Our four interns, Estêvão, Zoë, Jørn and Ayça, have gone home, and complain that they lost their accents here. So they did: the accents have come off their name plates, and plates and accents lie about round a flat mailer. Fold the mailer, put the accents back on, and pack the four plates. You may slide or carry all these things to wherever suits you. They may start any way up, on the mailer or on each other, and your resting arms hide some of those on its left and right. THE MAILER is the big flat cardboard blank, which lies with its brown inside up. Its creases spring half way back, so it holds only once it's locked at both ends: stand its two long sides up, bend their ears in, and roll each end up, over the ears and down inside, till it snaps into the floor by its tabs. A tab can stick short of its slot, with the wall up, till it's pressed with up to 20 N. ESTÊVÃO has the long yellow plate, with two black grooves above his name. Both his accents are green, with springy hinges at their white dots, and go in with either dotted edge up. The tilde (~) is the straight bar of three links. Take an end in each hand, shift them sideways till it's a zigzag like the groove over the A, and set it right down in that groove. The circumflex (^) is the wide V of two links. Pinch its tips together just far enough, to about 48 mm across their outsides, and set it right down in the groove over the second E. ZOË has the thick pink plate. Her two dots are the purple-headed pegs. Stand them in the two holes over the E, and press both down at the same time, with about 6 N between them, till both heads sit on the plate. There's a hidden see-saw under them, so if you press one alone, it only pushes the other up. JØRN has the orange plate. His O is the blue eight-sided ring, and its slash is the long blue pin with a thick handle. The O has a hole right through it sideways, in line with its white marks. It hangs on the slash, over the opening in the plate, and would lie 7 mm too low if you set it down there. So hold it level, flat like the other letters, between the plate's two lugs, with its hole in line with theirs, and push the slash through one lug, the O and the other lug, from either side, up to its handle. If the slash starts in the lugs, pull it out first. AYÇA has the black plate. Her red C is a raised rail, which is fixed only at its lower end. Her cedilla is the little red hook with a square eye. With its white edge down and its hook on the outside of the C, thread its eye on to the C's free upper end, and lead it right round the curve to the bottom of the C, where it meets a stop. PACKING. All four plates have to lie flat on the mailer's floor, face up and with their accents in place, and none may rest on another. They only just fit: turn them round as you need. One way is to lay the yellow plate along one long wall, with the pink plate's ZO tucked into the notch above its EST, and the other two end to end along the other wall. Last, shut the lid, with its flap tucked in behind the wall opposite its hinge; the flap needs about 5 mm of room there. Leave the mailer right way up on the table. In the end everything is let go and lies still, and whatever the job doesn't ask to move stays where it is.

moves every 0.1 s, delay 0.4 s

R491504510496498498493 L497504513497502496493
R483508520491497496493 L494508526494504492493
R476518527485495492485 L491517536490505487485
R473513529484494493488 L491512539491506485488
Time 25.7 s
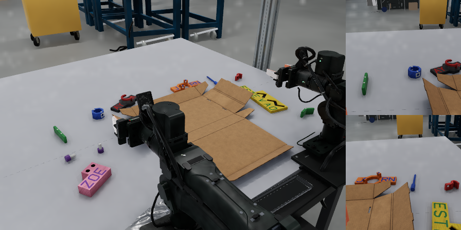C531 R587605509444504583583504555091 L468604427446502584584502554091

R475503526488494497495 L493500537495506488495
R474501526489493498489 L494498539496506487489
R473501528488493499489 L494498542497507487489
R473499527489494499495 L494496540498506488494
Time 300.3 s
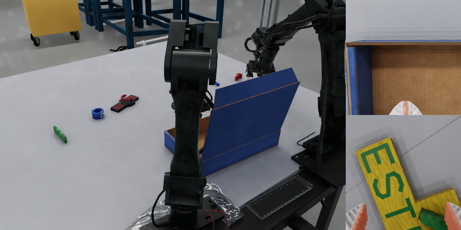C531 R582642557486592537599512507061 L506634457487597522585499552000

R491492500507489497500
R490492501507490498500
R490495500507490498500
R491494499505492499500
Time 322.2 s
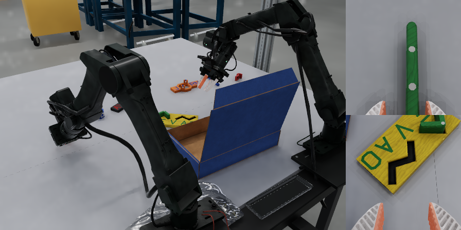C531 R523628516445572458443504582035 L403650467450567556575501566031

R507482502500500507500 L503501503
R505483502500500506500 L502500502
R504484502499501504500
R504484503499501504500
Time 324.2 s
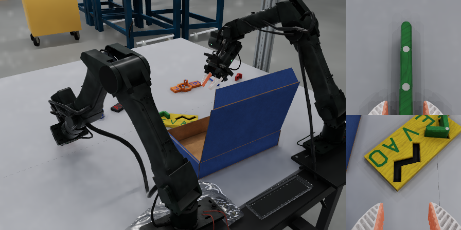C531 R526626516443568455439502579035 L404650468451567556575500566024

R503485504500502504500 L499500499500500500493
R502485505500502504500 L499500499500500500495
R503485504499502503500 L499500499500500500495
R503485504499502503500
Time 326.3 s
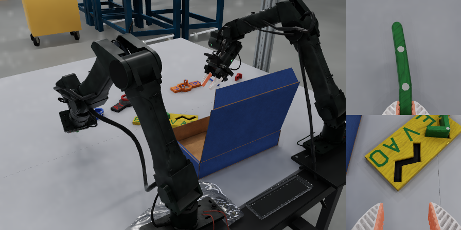C531 R526626516443568455439502579035 L415641473465570562588501548009

R501492501 L544489507499521501492
R500497500 L539490505499518501492
L540489507500519501492
L543488507500521501492
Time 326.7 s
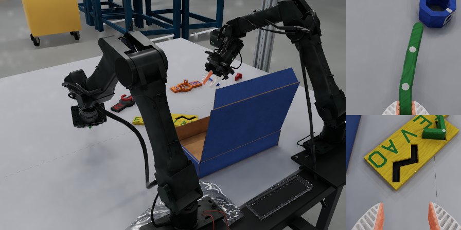C531 R527623517440567456440500580035 L427640477479572566596502529009

L537487506501518501492
L538484509502519502492
L540482510503521502492
L534481510503518502492
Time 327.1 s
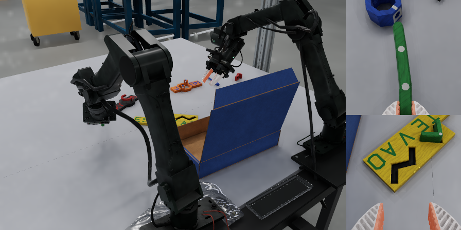C531 R527623517440567456440499580035 L437640479491575566599501512009

L535478513505519502492
L537477514505521502492
L533478512505518502492
L536479514506519501492
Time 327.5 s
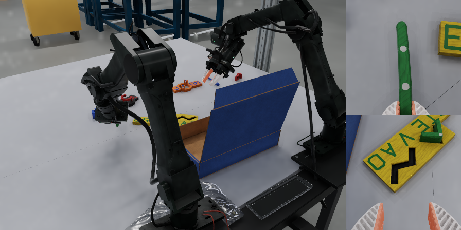C531 R527623517440567456440499580035 L451641481507577563600498491009

L539481513506520500492
L535482511505518500492
L538486511505519500492
L540490511505520499492
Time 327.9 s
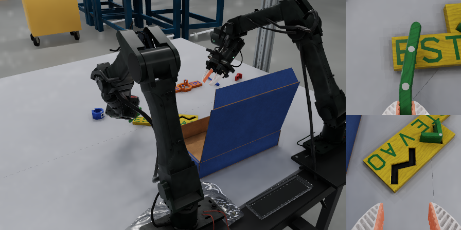C531 R527623517440567456440499580035 L461639485519576562596498473009

L536493510504518499492
L538498510504519498492
L541502509503520497492
L537503507503518497492
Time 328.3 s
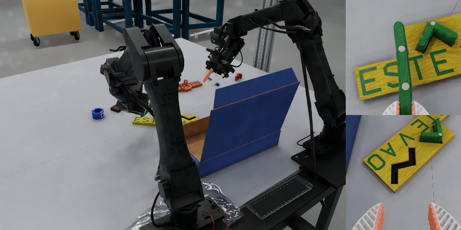C531 R527623517440567456441499580035 L472635489530574560589499455009

L539503508504519497492
L541503508504520497492
L538504508504518497492
L536505506504517496492
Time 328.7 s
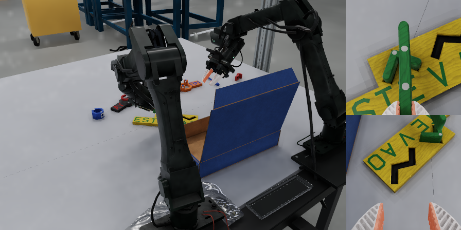C531 R527623517440567456441500581035 L484635492543572555579499439009

L533506505503515496492
L523504503502511497492
L515501500502507498492
R498502498 L507499499501504498492
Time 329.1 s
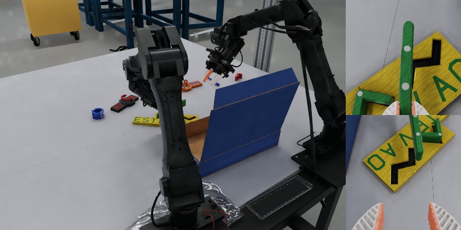C531 R527623517440567456441499581035 L495637496553569548567500426009

R496504496 L504499499501502498492
R493509492 L504499499
R490513489 L504500498
R491517485498499498500 L503500498
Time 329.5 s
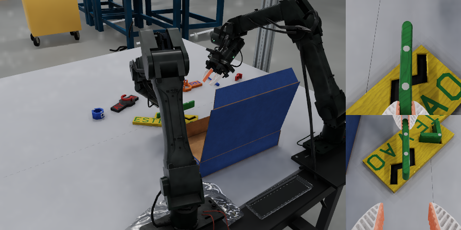C531 R527623517440567456441499581035 L500638497558568545561501421009

R491517482497498498500 L503500498
R491517482497498497500 L503501498
R495516485497498497500 L503501498
R495517486497499497500 L502501498
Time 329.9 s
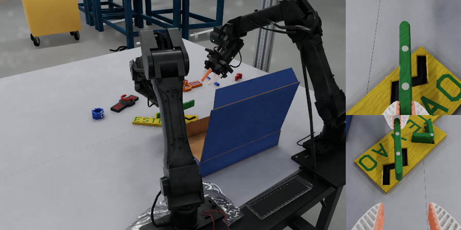C531 R525623518438566459442497582035 L500638497558568545561501421009

R495519486497499497500 L502501498
R495520484497498497500 L502501498
R496519485497498496500 L502501498
R497518486497498496500 L502501498
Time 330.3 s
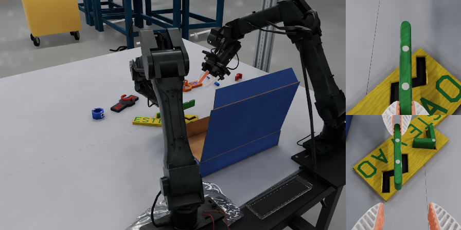C531 R522625516437566459442496581035 L500637497559567545561501420009

R498519487497498496500 L502501498
R498519488497498497500 L501502498
R499519488497498497500 L501502498
R500519488497498496500 L501502498
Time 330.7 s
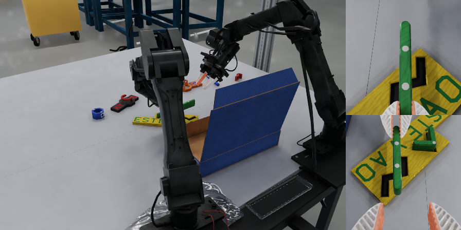C531 R521625515437566458442496582035 L500637497559567545560501420009

R500519488497498496500 L501502498
R500518488497498496500 L501502498
R500518488497498496500 L501502498
R500518488497498496500 L501502498
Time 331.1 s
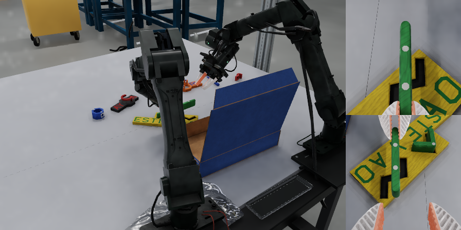C531 R520626515437566458442496582035 L501637497559567545560501420009

R500518489497498496500 L501502498
R500518489497498496500 L501502498
R500516491498499497500 L501502498
R501515493498499497500 L500502498
R501514493498499497500 L500501499
R501513493498499497500
R501513493498499497500
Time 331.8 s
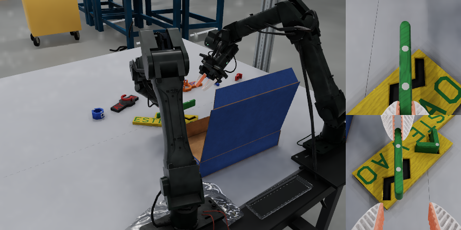C531 R520626514438566458442497581035 L501637497559567545560500420009

R501513493498499497500
R501513493498499497500
R501513493498499497500
R500511495
R500508497
R501504500
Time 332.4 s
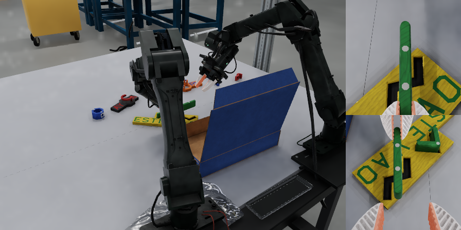C531 R520627513438566457442498581035 L501638496560567545560500420009

R501502500
R500502501
R500502501
R500502501
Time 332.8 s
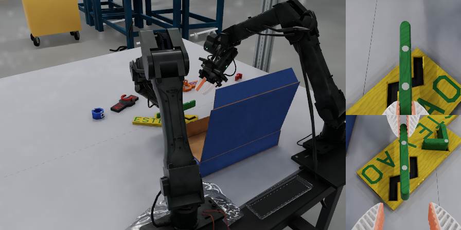C531 R520630512439566456441500581035 L501638496560567545560500420009

R500502501
R500502501
R500502501
hold
R499501500
R498501499
R496503496501499500500
R494505494
R494507493
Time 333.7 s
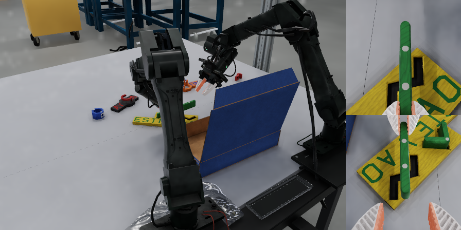C531 R520630512440566456441501581035 L501638496560567545560500420009

R494509493
R495510493
R495510493
R495509493
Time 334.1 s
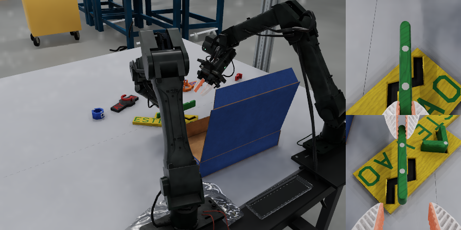C531 R518631511439566456440498580035 L501638496560567545560500420009

R496509494
R497508495
R498508495
R497507495
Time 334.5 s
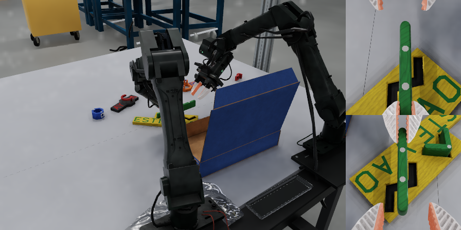C531 R516633509440567456440498580035 L501638496560567545560500420009

R497507495
R499505496
R501504497
R501502499
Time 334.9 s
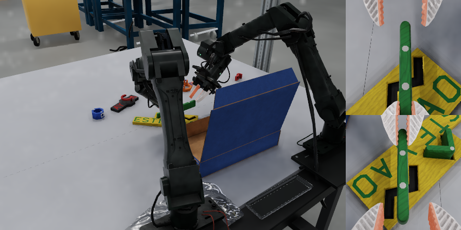C531 R514635508440567456440499580035 L501638496560567545560500420009

R501502499
hold
hold
hold
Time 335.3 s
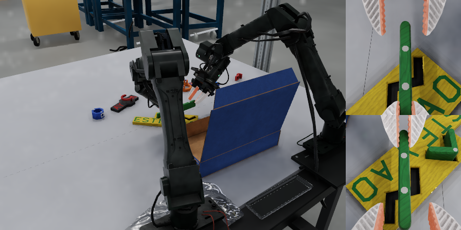C531 R513636507440567456440499580035 L501638496560567545560500420009

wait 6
R500500500500500499495 L500500500500500500505
R500499500500500499495
R500499500500500500490
R500498500500500500490
R500498500500500500490
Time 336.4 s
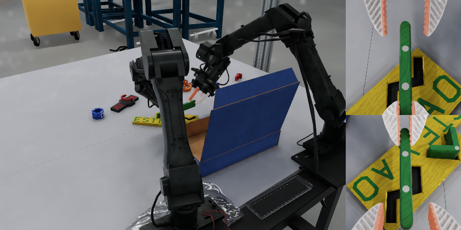C531 R513637507440567456441500580033 L501638496560567545560500420009

R500498500500500500490
R500498500500500500490
R500498500500500500493
R500498500500500500495
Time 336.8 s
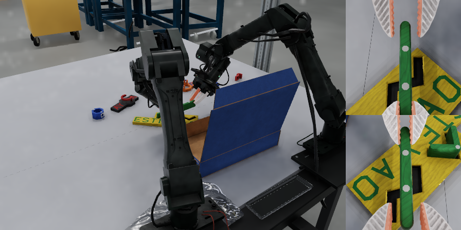C531 R513637507440567456441500580019 L501638496560567545560500420009

R500498500500500500495
R500498500500500500495
R499498500500500500495
R499498500500500500505
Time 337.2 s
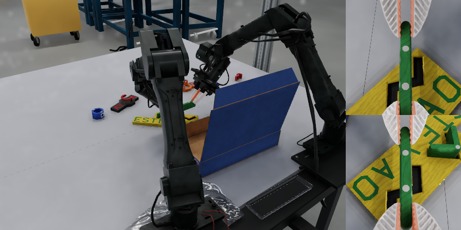C531 R513637507440567456441500580009 L501638496560567545560500420009

R499498501
R499498501
R499498501
R500500501 L498501502
R501503501500501502500 L496502504
